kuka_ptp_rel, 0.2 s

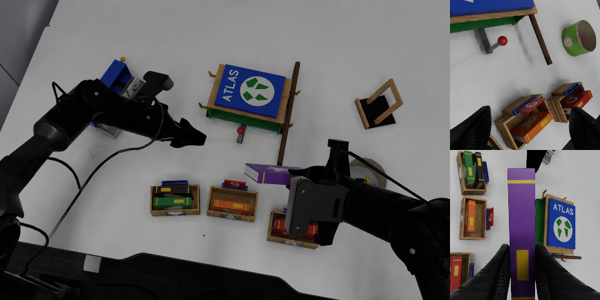R joints 27 68 -77 20 65 -77, 241 -107 362, 40 57 -72, 86 4 51, 17. L joints -11 96 -71 -50 57 33, 352 96 208, 19 -69 -70, -39 -71 59, 63. Camera 30 -37 944, 38 7 -92, 19 -98 0

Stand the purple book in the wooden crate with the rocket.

R: PTP_REL {A1 3.26, A2 3.27, A3 -2.02, A4 -3.82, A5 0.09, A6 5.52}
R: GRIP(0.0)
L: PTP_REL {A1 1.31, A2 2.92, A3 -2.86, A4 3.91, A5 -1.12, A6 -0.68}
L: GRIP(58.5)
